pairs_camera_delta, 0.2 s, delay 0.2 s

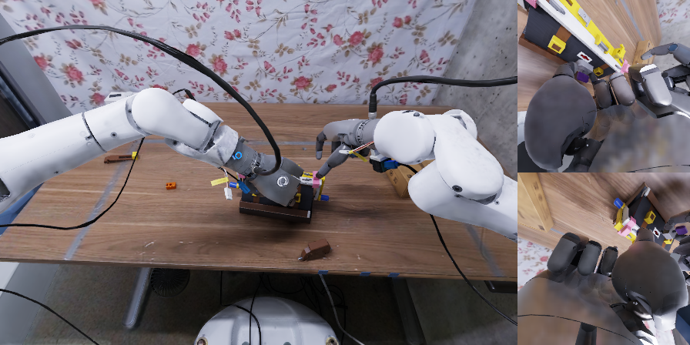R 150 -16 623, -16 66 73, -19 71 -68, 51, tips -46 -130 238, -44 -194 239, -13 -138 139, 5 -143 129, 24 -149 124. L 39 52 643, 2 10 99, 99 10 -3, 28, tips -56 149 224, -55 186 225, -25 148 130, -6 153 123, 13 163 111. Camera 617, -1 -69 -73

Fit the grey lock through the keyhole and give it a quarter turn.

R: rotation rx=+0.0 ry=+0.1 rz=+0.1 grip=+3 thumb thumb_x=+0 thumb_y=+0 thumb_z=+0 index index_x=+0 index_y=+1 index_z=+0 middle middle_x=+0 middle_y=+0 middle_z=+0 ring ring_x=+0 ring_y=+0 ring_z=+0 little little_x=+0 little_y=+0 little_z=+0 | L: position x=+3 y=+0 z=+7 rotation rx=-0.5 ry=+0.4 rz=+0.3 grip=-28
